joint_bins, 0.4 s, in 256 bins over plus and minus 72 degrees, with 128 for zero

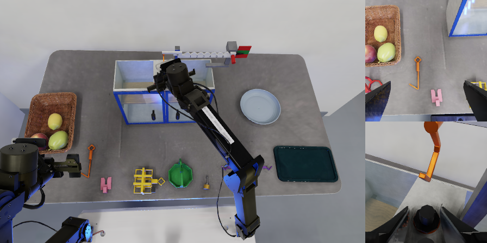R joints 33 118 124 -33 9 3, 521 0 308, 80 35 -49, 40 -92 0, 36. L joints -11 60 101 -91 -7 -8, 196 287 363, 61 0 -80, 0 -100 0, 85. Camera 7 -18 1002, 42 -6 -91, -3 -100 5

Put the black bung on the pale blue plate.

128 129 129 128 128 128 107 128 128 128 128 128 128 255
